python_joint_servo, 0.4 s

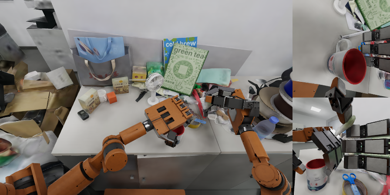R joints 80 -104 -74 -115 34 19 34, 489 -248 234, 5 100 -3, -59 5 81, 11, tips -134 -61 123, -116 -78 115, -87 -99 113, -67 -125 102. L joints -103 -96 -38 94 142 13 40, 419 -135 78, 4 3 -100, 97 -25 3, 79, tips -133 52 135, -172 141 128, -147 170 127, -120 194 114. Torso joints 607. Base. Head 0 46. Camera 85 1 656, 69 0 -72, 1 -100 1
right.servo_j([1.401, -1.812, -1.285, -2.008, 0.595, 0.337, 0.599])
right.gripper.move(0.011)
right.move_thumb(-0.134, -0.061, 0.123)
right.move_index(-0.116, -0.078, 0.115)
right.move_middle(-0.087, -0.099, 0.113)
right.move_ring(-0.067, -0.125, 0.102)
left.servo_j([-1.806, -1.668, -0.656, 1.641, 2.486, 0.233, 0.693])
left.gripper.move(0.079)
left.move_thumb(-0.133, 0.052, 0.135)
left.move_index(-0.172, 0.141, 0.128)
left.move_middle(-0.147, 0.170, 0.127)
left.move_ring(-0.120, 0.194, 0.114)
torso.move(0.607)
base.move(0.000, 0.000, 0.000)
head.move(0.001, 0.803)

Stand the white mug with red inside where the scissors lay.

right.gripper.move(0.010)
right.move_ring(-0.068, -0.126, 0.102)
left.servo_j([-1.797, -1.657, -0.662, 1.672, 2.493, 0.252, 0.689])
left.gripper.move(0.086)
left.move_thumb(-0.133, 0.050, 0.136)
left.move_index(-0.179, 0.147, 0.125)
left.move_middle(-0.154, 0.176, 0.124)
left.move_ring(-0.127, 0.200, 0.112)
head.move(0.000, 0.802)
